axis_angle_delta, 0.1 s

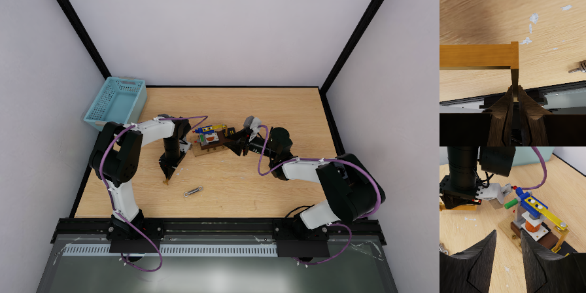R 298 -34 180, 39 92 -1, 92 -39 -2, 30. L 209 203 44, -28 9 -96, -40 -91 3, 5. Camera -119 -3 849, 50 0 -86, 0 -100 0

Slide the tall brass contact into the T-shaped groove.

right position: 0.0 0.0 0.0; rotation: 0.33 -0.94 0.06 0.1; gripper: 3.0
left position: 0.1 0.0 1.4; rotation: -0.24 -0.87 0.43 1.2; gripper: 0.0
